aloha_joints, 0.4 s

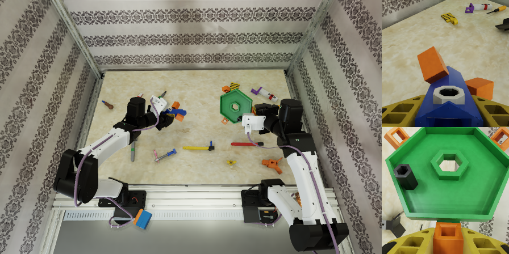R joints 3 47 52 -37 -15 -89, 276 -249 277, 79 31 -52, 55 2 84, 23. L joints -17 77 41 4 27 13, 336 106 178, 56 -68 -47, -76 -65 3, 38. Camera -173 -11 966, 49 2 -87, 0 -100 -2
[-0.302, 1.344, 0.723, 0.078, 0.467, 0.233, 0.41, 0.051, 0.826, 0.906, -0.647, -0.265, -1.559, 0.25]

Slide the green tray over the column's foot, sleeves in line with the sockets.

[-0.409, 1.363, 0.634, 0.564, 0.399, 0.636, 0.00, 0.369, 0.951, 1.093, -0.644, 0.227, -1.687, 0.00]
